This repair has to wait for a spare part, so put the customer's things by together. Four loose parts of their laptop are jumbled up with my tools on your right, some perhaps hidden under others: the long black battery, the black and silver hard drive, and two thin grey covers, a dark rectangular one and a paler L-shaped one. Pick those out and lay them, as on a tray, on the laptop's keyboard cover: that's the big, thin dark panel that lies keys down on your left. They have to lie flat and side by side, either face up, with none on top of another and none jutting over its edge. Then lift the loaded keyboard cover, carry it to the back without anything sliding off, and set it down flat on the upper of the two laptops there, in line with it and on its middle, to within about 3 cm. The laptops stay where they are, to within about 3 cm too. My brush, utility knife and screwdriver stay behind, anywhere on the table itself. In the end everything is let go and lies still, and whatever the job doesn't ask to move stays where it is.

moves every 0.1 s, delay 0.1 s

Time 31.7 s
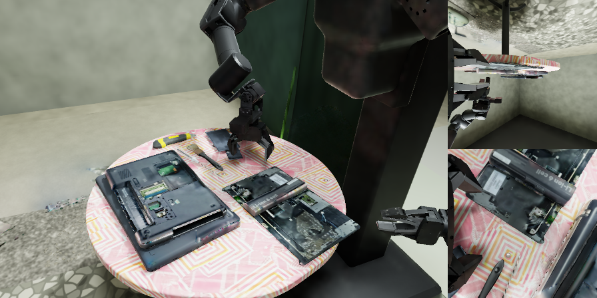C532 R518651470501598482406507533102e503554548 L598651404402500518500400500031e638570377

R472501560494473502500
R472501561494473503500
R473502562494474503500
R476503559495476502500
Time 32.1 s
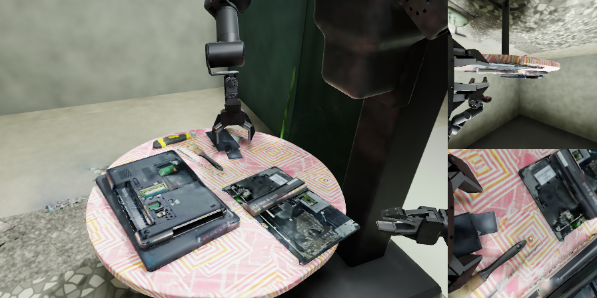C532 R506651493507596472401504491102e508541568 L598651404402500518500400500031e638570377

R476504557496479502500
R478503548497486502500
R480503542499493501500
R486502528500497501500
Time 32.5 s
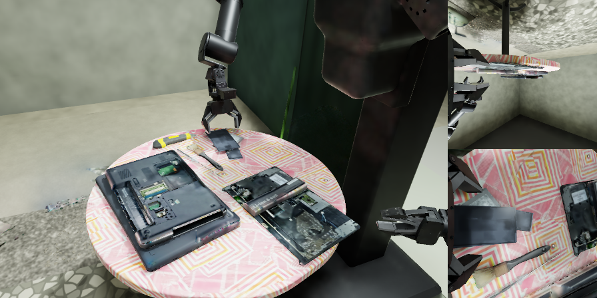C532 R497651513513594468407501464102e515533578 L598651404402500518500400500031e638570377

R489503520
R496502510
R498501506e504503503
R500501502
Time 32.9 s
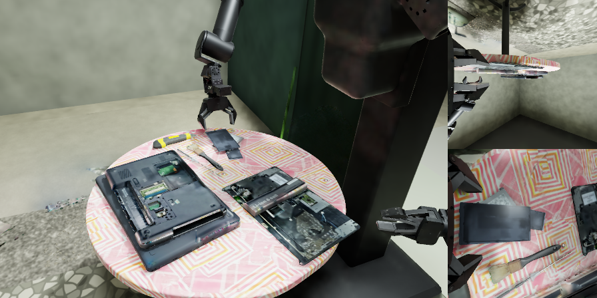C532 R494652519513594468407500463102e517532580 L598651404402500518500400500031e638570377

hold
R500501502
hold
hold
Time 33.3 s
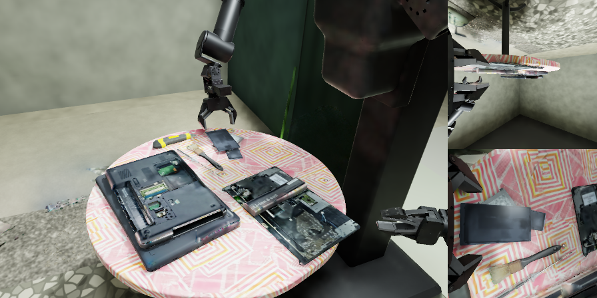C532 R494652519513594468407500463102e518532580 L598651404402500518500400500031e638570377

R499504501
R499506501
R499508500
R500508500
R501508500
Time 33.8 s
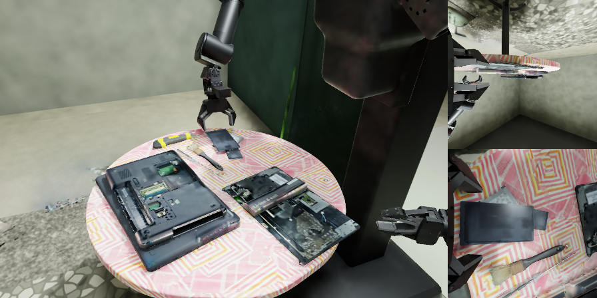C532 R493654520512594469407500463102e517533579 L598651404402500518500400500031e638570377

R501506500
R501506500
R501507499
R502508499
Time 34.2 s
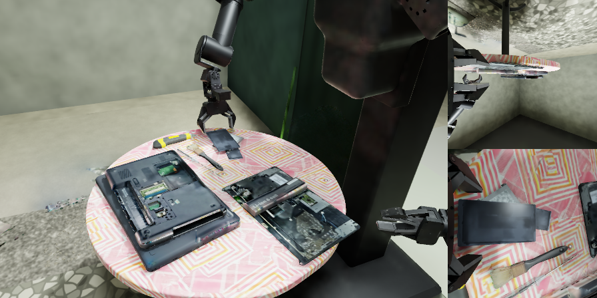C532 R493657520512594469407500463102e516535578 L598651404402500518500400500031e638570377

R502506499
R502503499
hold
hold
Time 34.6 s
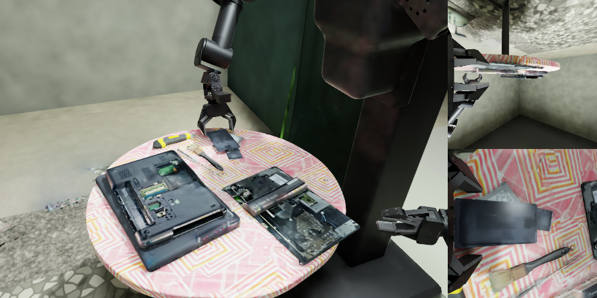C532 R494658519513594469407500463102e515536577 L598651404402500518500400500031e638570377

hold
R501500499500500500494
R501500500500500500494
R500500500500500500489
R500500500500500500489
R500500500500500500489
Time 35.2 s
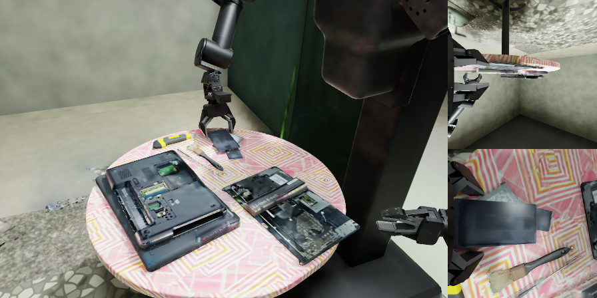C532 R494658519513594469407500463092e515536577 L598651404402500518500400500031e638570377

R500500500500500500489
R500500500500500500489
R500500500500500500489
R500500500500500500489
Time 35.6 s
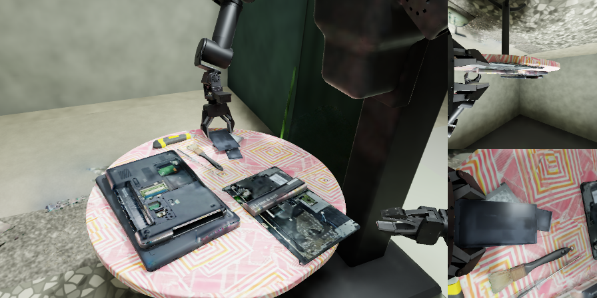C532 R494658519513594469407500463083e515536577 L598651404402500518500400500031e638570377

R500500500500500500494
R500492499500500500488
R501484498500500500488
R510482481500499500488
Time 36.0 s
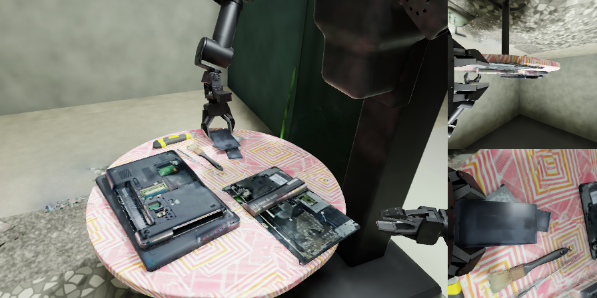C532 R495657519513594469407501463083e516535578 L598651404402500518500400500031e638570377

R520484464
R530489448498496500490
R534494444498495500490
R537496441499495500490
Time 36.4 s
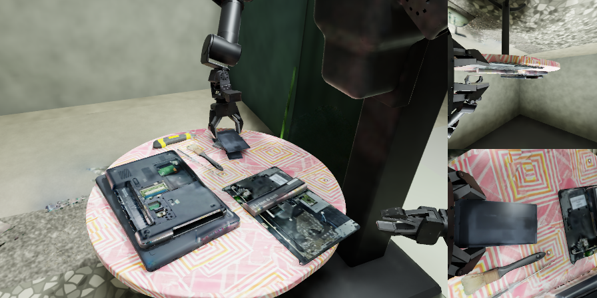C532 R503652505514594469408500461083e514536576 L598651404402500518500400500031e638570377

R538497442499495500490
R538496442499495500490e488530469
R537497443499496500490e491534466
R539497441499496499490
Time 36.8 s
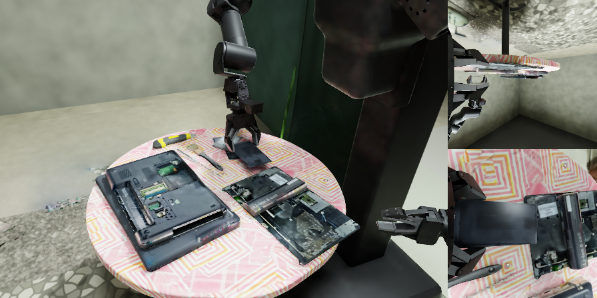C532 R518652483515594470410500455083e508545564 L598651404402500518500400500031e638570377

R539497442499495499490
R537496442499495500490
R537497443499496500490
R536497442499496500490
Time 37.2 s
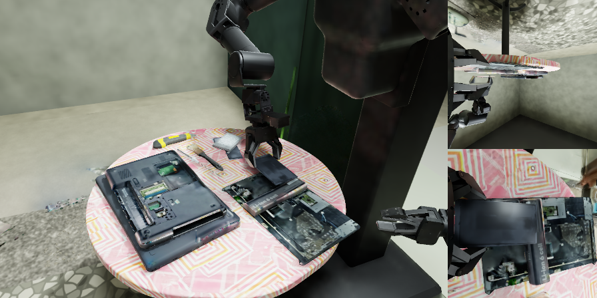C532 R533651460517594471413500450083e506559544 L598651404402500518500400500031e638570377

R536497443499496499490
R536497443499496499490e519527444
R536498444500496500490e523524443
R534502450
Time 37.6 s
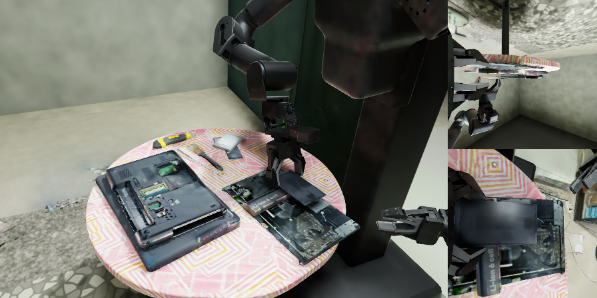C532 R548650438519594472417500445083e510569522 L598651404402500518500400500031e638570377

R529506456500498500490
R515516475
R507522489
R500521500
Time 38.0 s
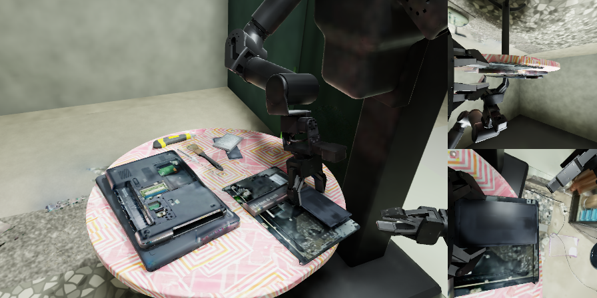C532 R558654423519594472418500443083e518574507 L598651404402500518500400500031e638570377

R501514500
R500507500
R500502501
hold
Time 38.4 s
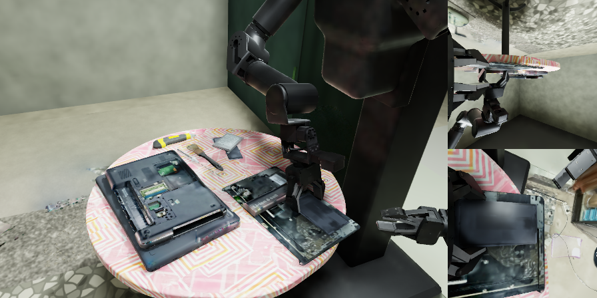C532 R558659423519594472418500443083e519575506 L598651404402500518500400500031e638570377

hold
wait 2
R499500500500500500514
R500499500500500500510
R499491500499500500507
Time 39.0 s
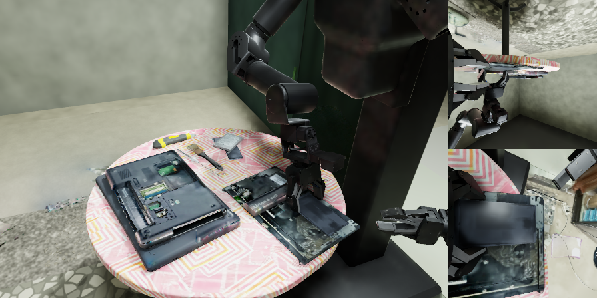C532 R558659423519594472418500443088e519575506 L598651404402500518500400500031e638570377

R498483501
R487481516501504500500
R478481531503508500500
R469491547505516500500
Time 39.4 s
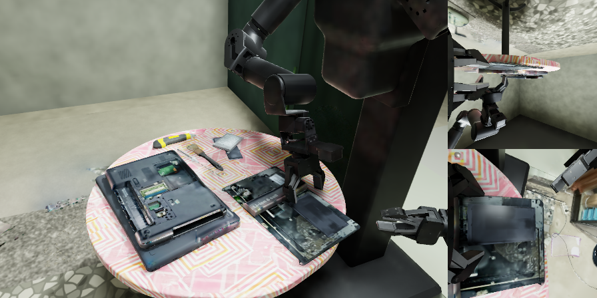C532 R555653428519594473416501446092e518575511 L598651404402500518500400500031e638570377

R467497552506521500500
R466502558508523500500
R467501556508524500500
R467502557508524499500
